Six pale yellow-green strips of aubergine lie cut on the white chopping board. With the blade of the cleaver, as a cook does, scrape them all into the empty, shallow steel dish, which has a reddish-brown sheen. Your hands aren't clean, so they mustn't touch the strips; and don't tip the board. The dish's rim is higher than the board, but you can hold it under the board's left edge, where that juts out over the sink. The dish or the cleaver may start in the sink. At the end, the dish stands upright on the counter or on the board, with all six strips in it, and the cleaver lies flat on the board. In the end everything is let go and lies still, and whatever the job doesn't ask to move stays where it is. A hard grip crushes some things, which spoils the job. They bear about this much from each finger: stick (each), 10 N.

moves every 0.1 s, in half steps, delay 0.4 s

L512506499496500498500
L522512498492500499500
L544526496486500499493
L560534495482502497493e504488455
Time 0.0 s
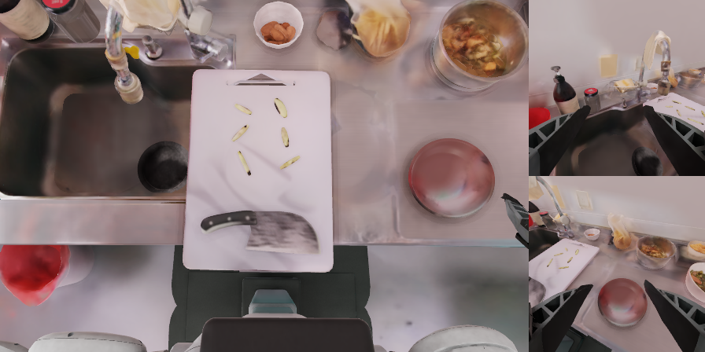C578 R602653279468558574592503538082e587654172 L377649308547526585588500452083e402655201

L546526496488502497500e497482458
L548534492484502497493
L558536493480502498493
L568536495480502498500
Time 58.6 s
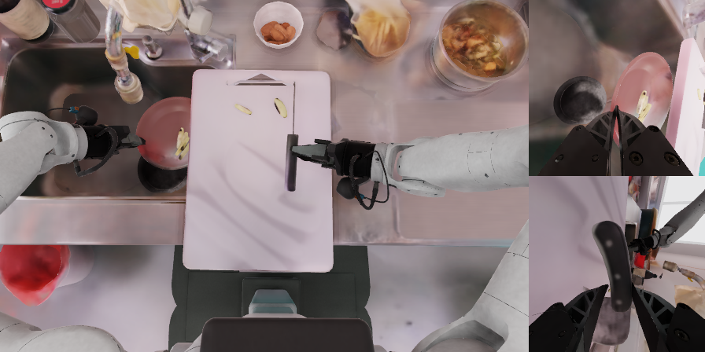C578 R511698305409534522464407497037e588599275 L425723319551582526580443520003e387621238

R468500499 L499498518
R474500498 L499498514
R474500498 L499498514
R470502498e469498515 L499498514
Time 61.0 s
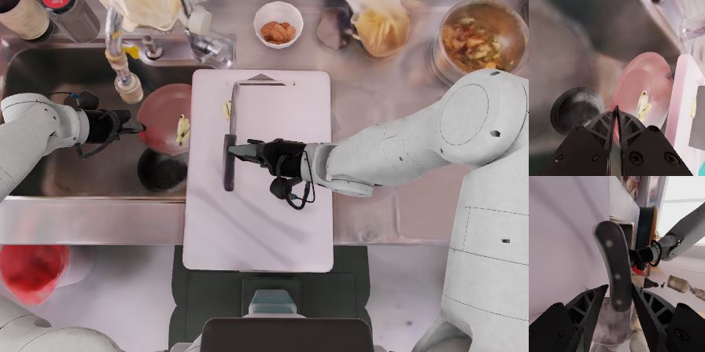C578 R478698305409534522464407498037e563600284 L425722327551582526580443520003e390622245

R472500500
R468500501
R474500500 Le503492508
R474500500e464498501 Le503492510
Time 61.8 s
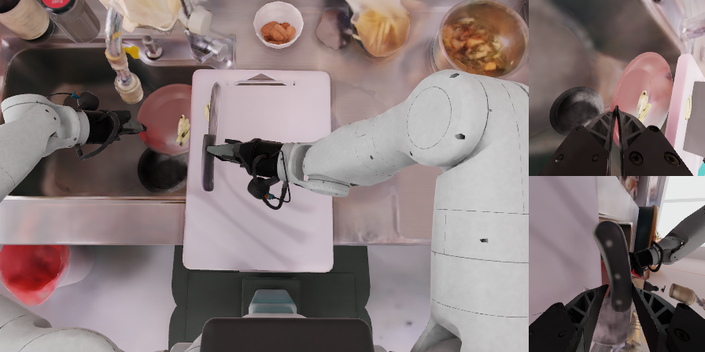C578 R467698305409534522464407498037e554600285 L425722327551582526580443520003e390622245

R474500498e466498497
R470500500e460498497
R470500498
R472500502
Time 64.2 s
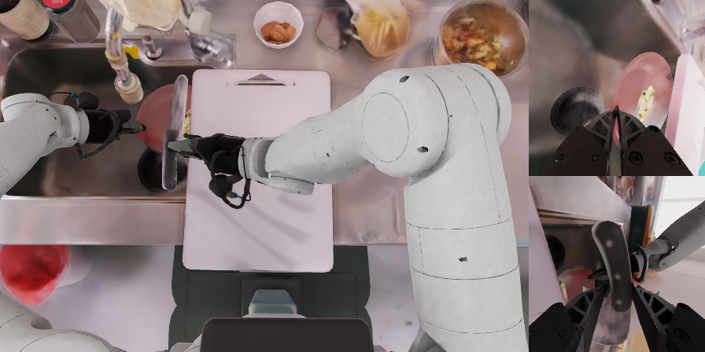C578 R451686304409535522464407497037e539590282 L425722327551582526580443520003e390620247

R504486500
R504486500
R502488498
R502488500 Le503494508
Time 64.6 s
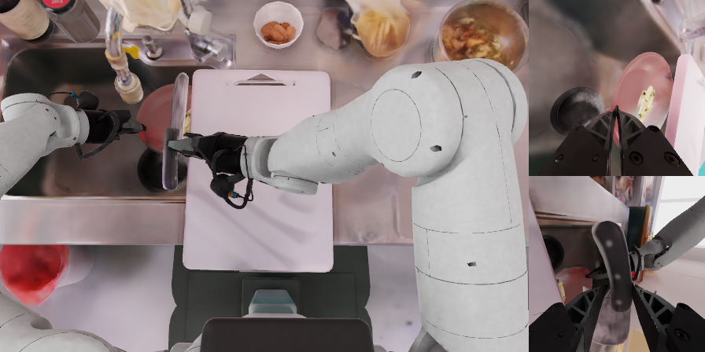C578 R452683303409534522464407497037e541586282 L425722327551582526580443520003e390620247

R502490500 Le503492510
R502490500
R502492500
R502492500
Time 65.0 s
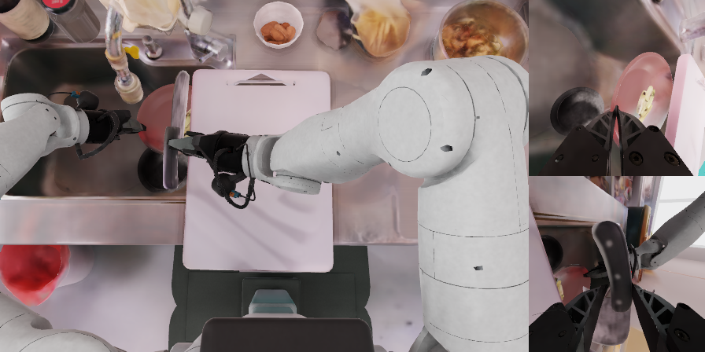C578 R453680303409534522464407497037e542584281 L425722327551582527580443520003e390620247

R502494500
R502494500
R502494500
R500494500
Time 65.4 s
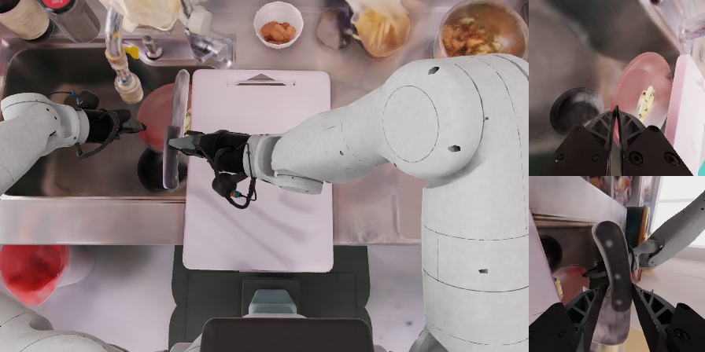C578 R453679303409534522464407497037e542583281 L425722327551582527580443520003e391619248

R500494500
R500494500
R502494500
R502494500
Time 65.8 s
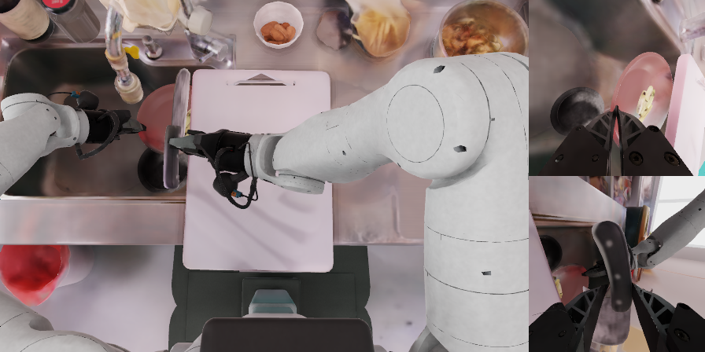C578 R454677303409534522464407497037e543581280 L425722327551582526580443520003e391619248

R502494500
R500494500
R500494500
hold
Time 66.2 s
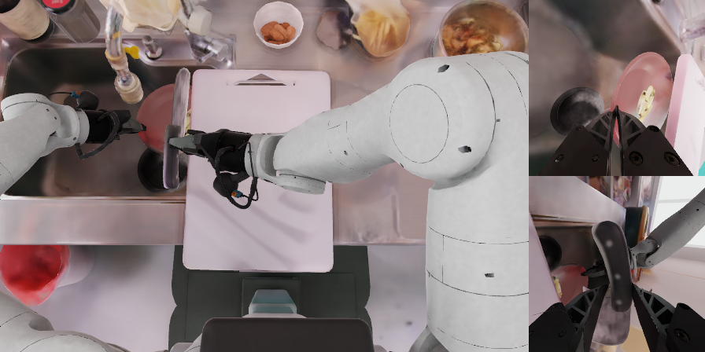C578 R454676303409534522464407497037e543580280 L425722327551582526580443520003e391618248

hold
hold
hold
R500502500e502500500
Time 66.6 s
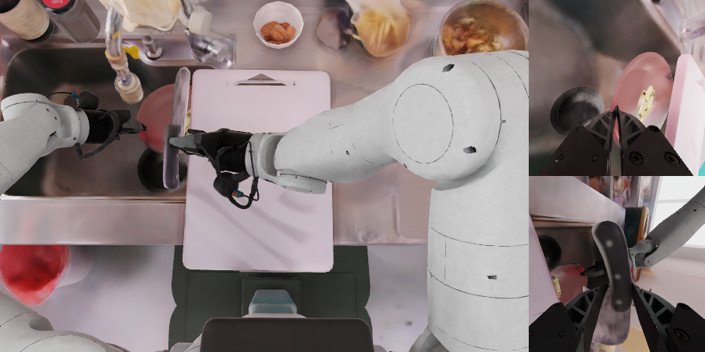C578 R454675302409534522464407497037e543579279 L425722327551582526580443520003e391618248

R504510498498500494490e502496498
R510522495497498484490e502490496
R515528493496498478490e504484494
R523532490496496474490e503482492
R531538483495494468490e503478490
R541540485497494464490e505476488
R551540484497494462490e505474488
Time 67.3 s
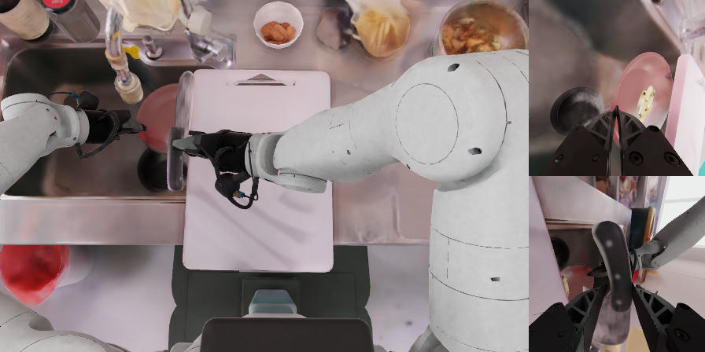C578 R456679302412542521457410499037e544578279 L425722327551582526580443520003e391618248

R563540483497494458490e505472486
R571536484498492454490e505470484
R579528486498492452490e505470482
R585520489500494454490e507470481
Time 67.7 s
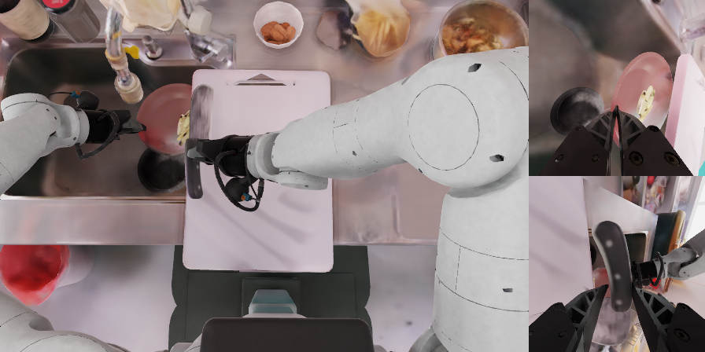C578 R464688299425564516435424500037e545573277 L425722327551582526580443520003e391618248

R592512493502492454490e507472481
R594506494502492454490e505472482
R592496501504494455490e505474482
R589490503505494459490e505476482
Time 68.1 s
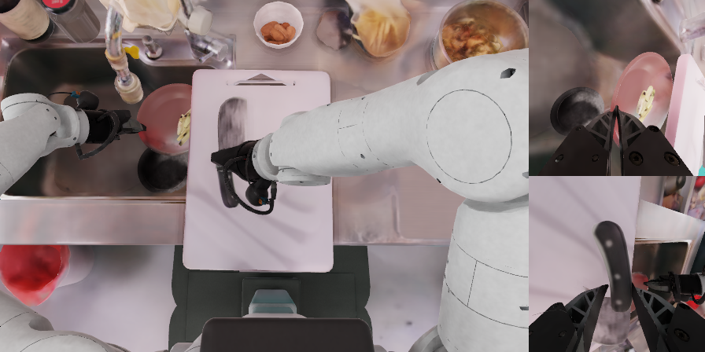C578 R480696295451586511413451498037e545567273 L425722327551582526580443520003e391618248

R581484504505494463490e505480484
R571482506505496467490e505482486
R557482505506496473490e503486488
R543486505505496482490e501490490
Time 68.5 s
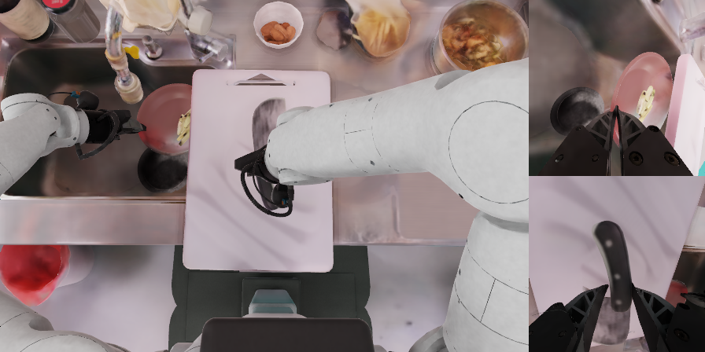C578 R500697294482598511402483493037e547562270 L425722327551582526580443520003e391618248

R526492502501498490490e502494494
R512496503e500498498
R506500504
R506500504
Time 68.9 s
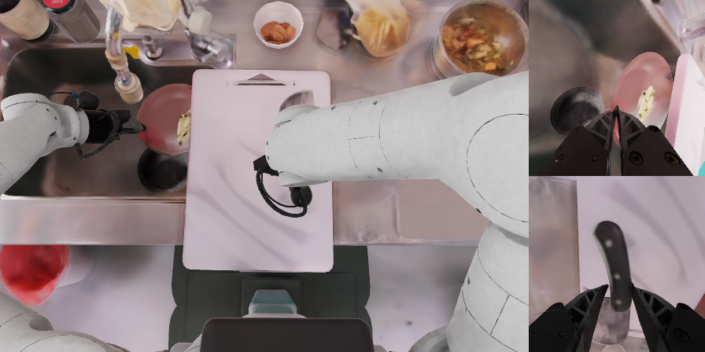C578 R514693295503599514401504489037e547559267 L425722327551582526580443520003e391618248

R506500504
R504500504
R504500504
R504500502
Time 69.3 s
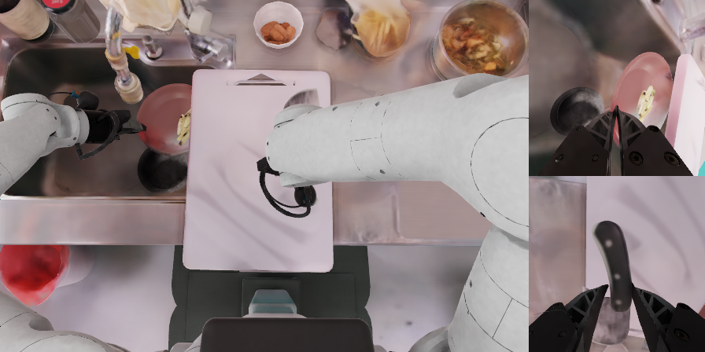C578 R516692295505599514401507488037e547558266 L425722327551582526580443520003e391618248

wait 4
R502512500502500494490
R502524500501500488490
R498530498499500486490
R494528500499500488490
R494526498499500490490
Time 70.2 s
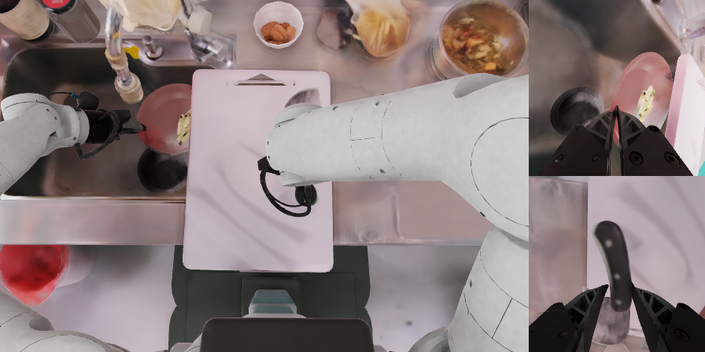C578 R516693296507599515401508489037e546559267 L425722327551582526580443520003e391618248

R494516498500500494490
R496516498500500496490
R496518500500500496490e501524518
R498518498500500494490e506526520
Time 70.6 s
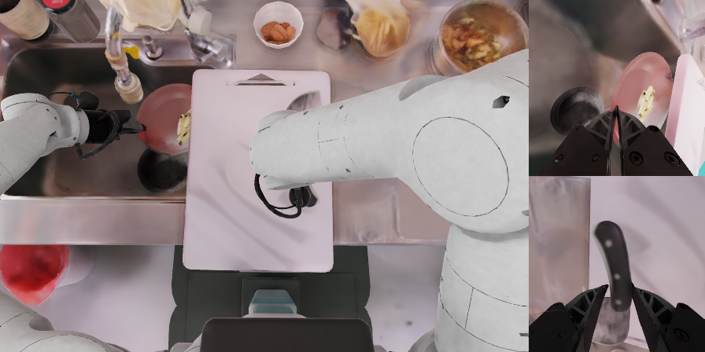C578 R517698296516597515402518489037e540563269 L425722327551582526580443520003e391618248

R494516498
R494516498500500496490
R498514498
R498514498500500496490e507520513
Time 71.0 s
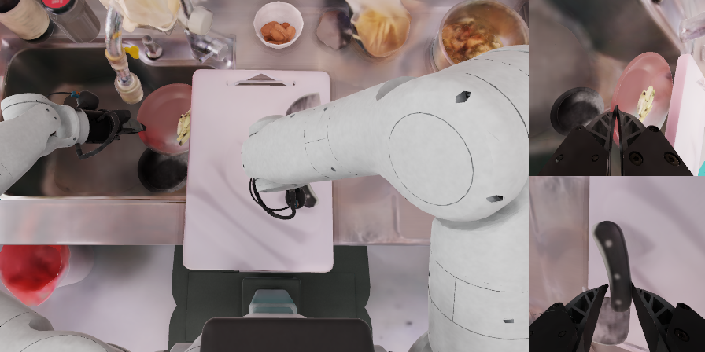C578 R517701296521597515403522489037e537566271 L425722327551582526580443520003e391618248

R498512500e511522515
R494512496
R496508498500500498490
R498508500
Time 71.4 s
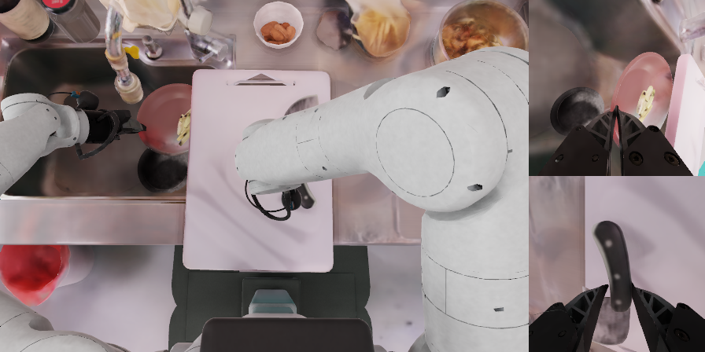C578 R517704296524596516404526489037e536570273 L425722327551582526580443520003e391618248

R498508500e511516511
R498506498e517516513
R496506496
R496506498
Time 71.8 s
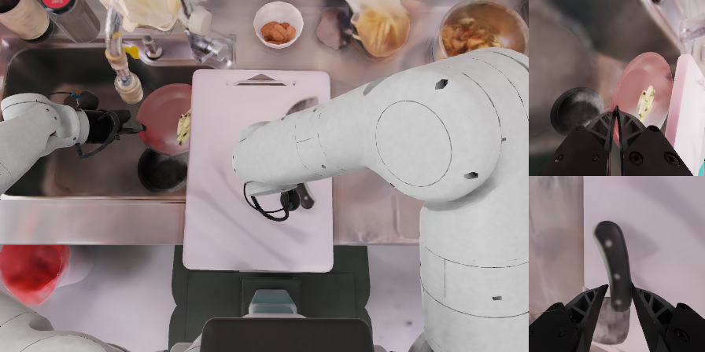C578 R517706296526595515405527489037e537573275 L425722327551582526580443520003e391618248

R496506500
R498506500
R498506500
R498508500e511514509
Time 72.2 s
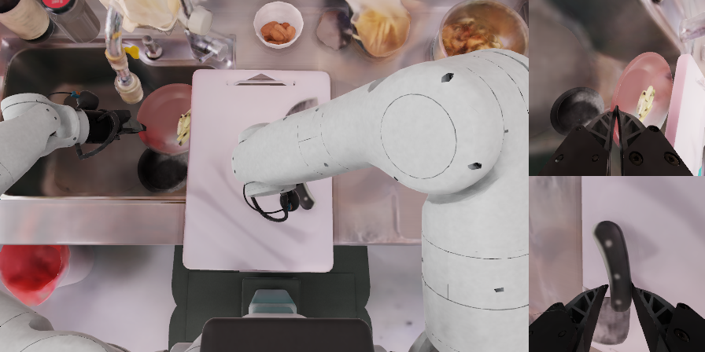C578 R517707295526595515405528488037e538575277 L425722327551582526580443520003e391618248

R498508500e513516509
R496506496
R496506498
R498506500
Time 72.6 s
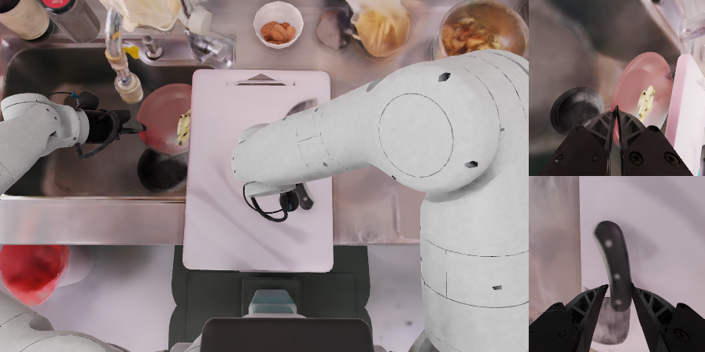C578 R517708296526595516405528488037e539576277 L425722327551582526580443520003e391618248

hold
hold
hold
hold
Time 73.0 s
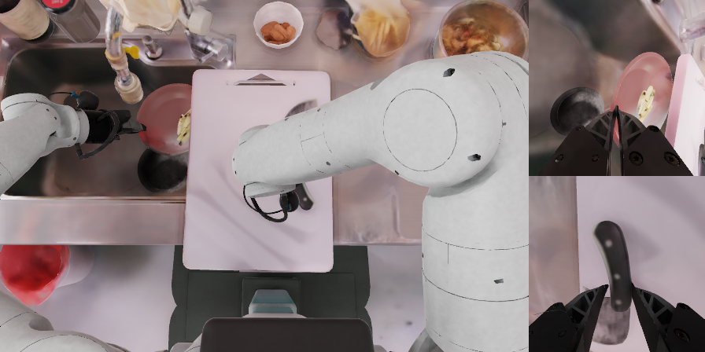C578 R517710295526595515405528489037e540578278 L425722327551582526580443520003e391618248

R498500500500500500515
R498500500500500500515
R498500498500500500512
hold
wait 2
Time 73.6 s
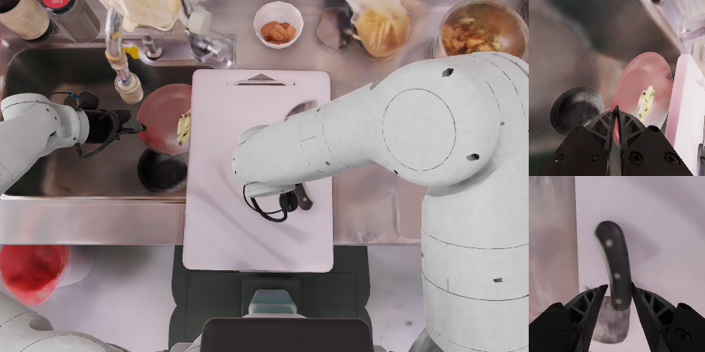C578 R517710296526595515405528489043e540579279 L425722327551582526580443520003e391618248

hold
R498488496
R494478496
R492472497
R492470497
R492470497
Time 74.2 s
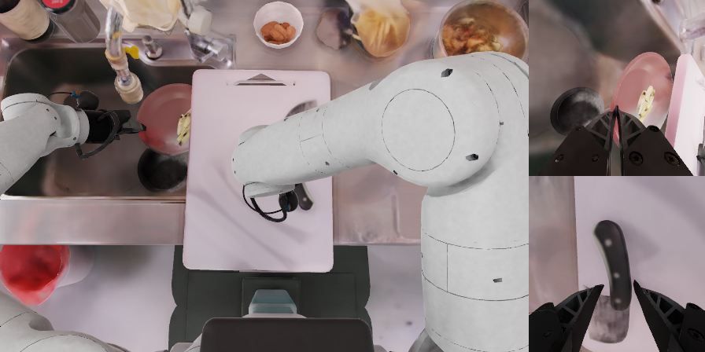C578 R516710295526595516405528489050e540578278 L425722327551582526580443520003e391618248

R498472500
R504472502
R508470501
R506470502
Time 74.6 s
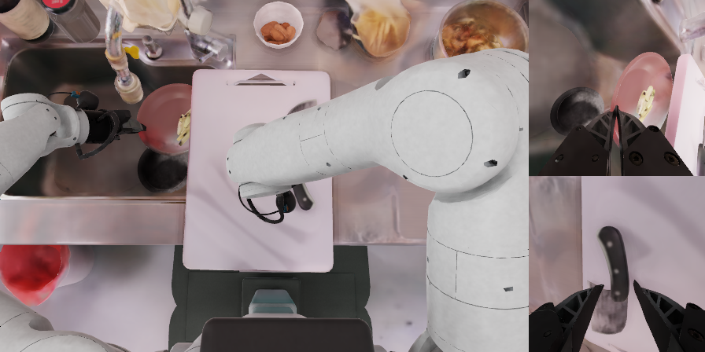C578 R515704294526595515405528489050e540575277 L425722327551582526580443520003e391618248

R506470502
R506470502
R506470500
R504476500
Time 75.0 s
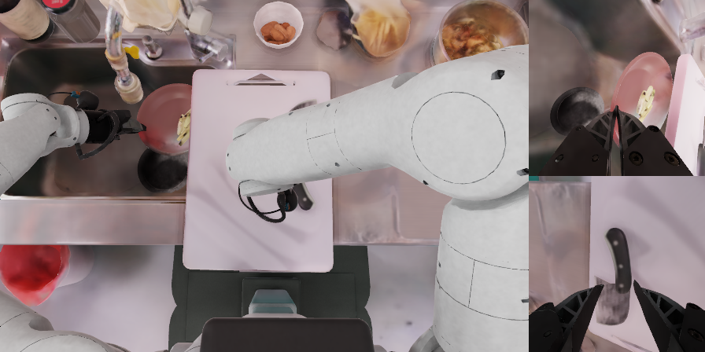C578 R516698294526595515405528488050e543570275 L425722327551582526580443520003e391618248

R502488502
hold
hold
hold
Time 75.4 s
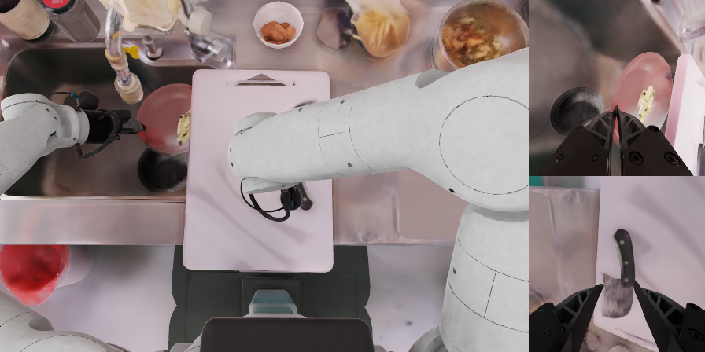C578 R517693294526595515405528488050e545566273 L425722327551582526580443520003e391618248

L488500497
L478500496
L453502490
L437502487
L426500484
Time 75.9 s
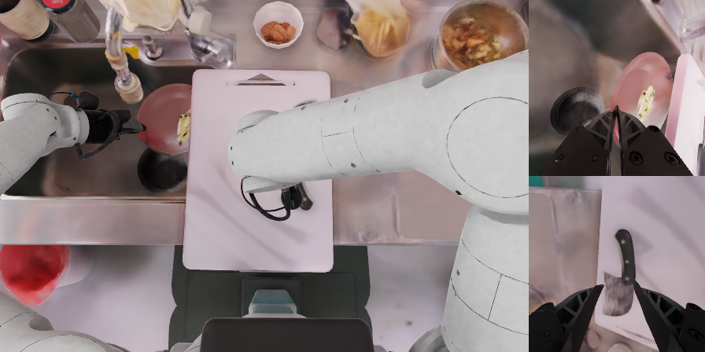C578 R517692294526595516405528489050e546565272 L425722327551582527580443520003e391618248

L430496484
L448472478
L464450473
L482426473
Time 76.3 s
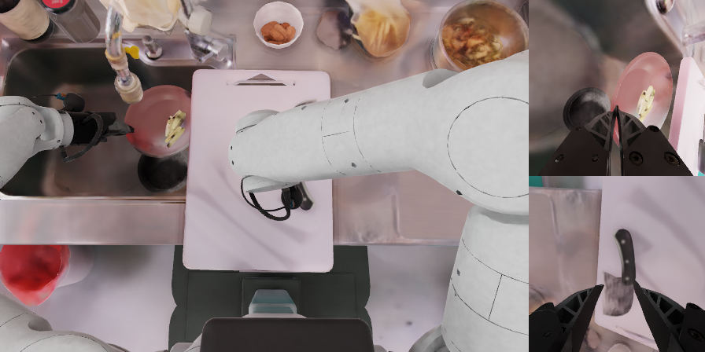C578 R517692294526595515405528489050e546565272 L416722326552581527580443519003e390618246

L492412475
L514420475
L530434475
L552462474
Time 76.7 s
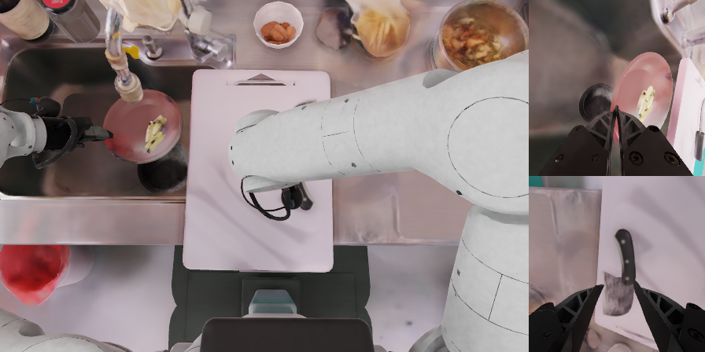C578 R517692294526595515405528489050e546565272 L408717321551582526580444520003e387616242

L563482479
L563492479
L562492477
L564494477
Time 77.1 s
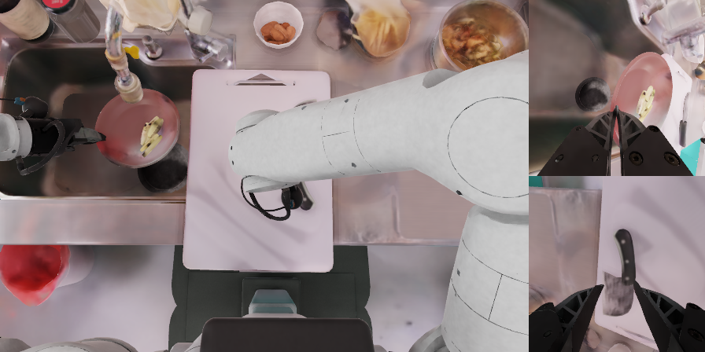C578 R517692294526595515405528489050e546565272 L411702314551582526580444521003e383609228

L564496479
L564496477
L568498474
L566498473
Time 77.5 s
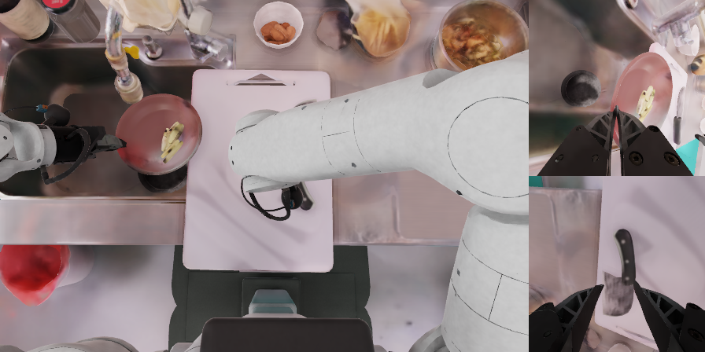C578 R517692294526595515405528489050e546565272 L424700310551582527580444521003e382609223

L564498473
L566500473
L564500475
L556506475
